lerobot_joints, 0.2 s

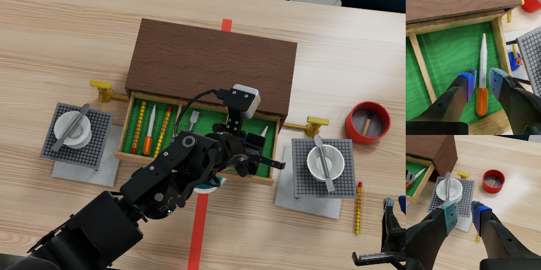R joints -53 32 42 121 49 27 -25, 224 -270 251, 83 23 -51, 26 -97 0, 13. L joints -22 0 43 76 -34 23 53, 317 -81 114, 40 -43 -81, -28 -90 34, 14. Camera 66 -31 899, 31 5 -95, 16 -99 0
{"right_j1.pos": -52.6, "right_j2.pos": 31.8, "right_j3.pos": 42.4, "right_j4.pos": 121.4, "right_j5.pos": 49.2, "right_j6.pos": 27.2, "right_j7.pos": -25.5, "right_grip.pos": 14, "left_j1.pos": -22.5, "left_j2.pos": 0.4, "left_j3.pos": 42.7, "left_j4.pos": 76.4, "left_j5.pos": -33.9, "left_j6.pos": 23.3, "left_j7.pos": 53.1, "left_grip.pos": 15}

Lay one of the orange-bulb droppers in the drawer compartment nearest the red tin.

{"right_j1.pos": -52.6, "right_j2.pos": 31.8, "right_j3.pos": 42.4, "right_j4.pos": 121.4, "right_j5.pos": 49.2, "right_j6.pos": 27.2, "right_j7.pos": -25.5, "right_grip.pos": 14, "left_j1.pos": -22.6, "left_j2.pos": 0.6, "left_j3.pos": 42.8, "left_j4.pos": 75.9, "left_j5.pos": -34.0, "left_j6.pos": 23.3, "left_j7.pos": 53.5, "left_grip.pos": 14}
